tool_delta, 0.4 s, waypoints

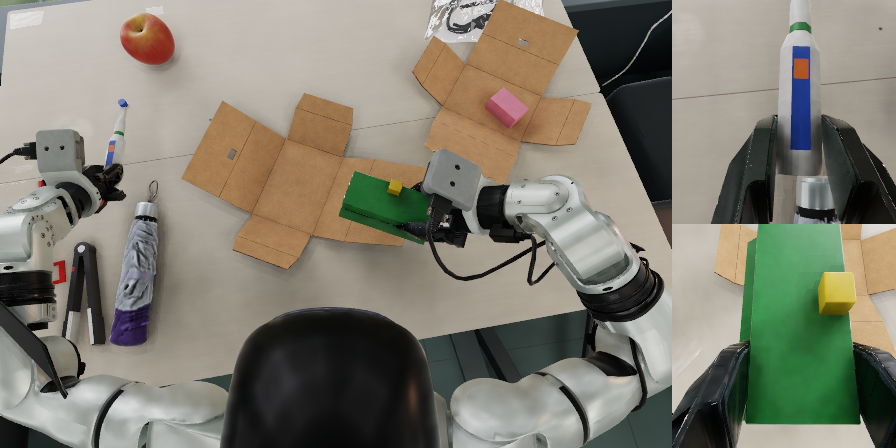R 97 493 181, -69 69 24, 34 2 94, 49. L -351 568 275, -1 67 74, 100 -4 5, 24. Camera 671, 0 95 31, 100 0 0

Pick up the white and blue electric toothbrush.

R467504457480502518490 L512523505482500521485
